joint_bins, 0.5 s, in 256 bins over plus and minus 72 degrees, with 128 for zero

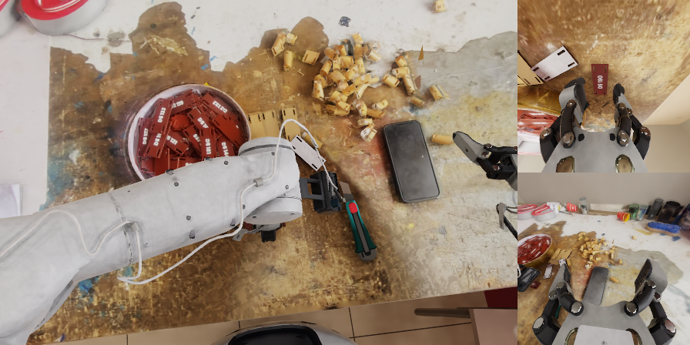R joints -86 -76 121 -126 -48 -26 59, 462 -341 225, 93 27 -24, 27 -96 -3, 120. L joints -7 -82 20 -81 5 -17 -67, 389 -4 28, 0 -1 -100, -100 1 0, 46. Camera 239 27 820, 29 -3 -96, -12 -99 0

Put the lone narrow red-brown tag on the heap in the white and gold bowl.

128 128 128 128 128 128 128 255 131 127 130 130 131 128 131 99
